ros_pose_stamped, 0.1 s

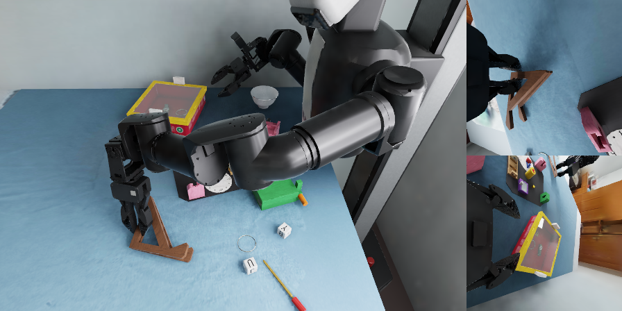R 384 -328 114, 80 23 -56, 30 -95 3, 92. L 567 263 31, -1 32 -95, -96 27 10, 19. Camera 315 703 724, -1 -73 -68, -100 1 0
right_pose: {position: {x: 0.3844, y: -0.3278, z: 0.1139}, orientation: {x: -0.871, y: -0.139, z: -0.467, w: 0.058}}
right_gripper: {position: 0.0924}
left_pose: {position: {x: 0.5671, y: 0.2631, z: 0.0308}, orientation: {x: -0.589, y: 0.792, z: 0.133, w: 0.093}}
left_gripper: {position: 0.0187}

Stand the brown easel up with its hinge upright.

left_pose: {position: {x: 0.5695, y: 0.2604, z: 0.0381}, orientation: {x: -0.633, y: 0.767, z: 0.091, w: 0.040}}
left_gripper: {position: 0.0000}
